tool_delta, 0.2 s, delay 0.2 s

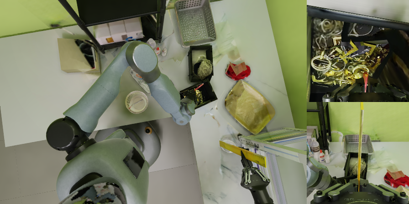R 343 651 -152, -12 50 86, 99 1 13, 3. L 258 1030 135, 41 78 48, -62 -15 77, 8. Camera 1052, 1 100 6, 100 -1 0

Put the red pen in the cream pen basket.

R500500500500500500497 L490499467500500501492
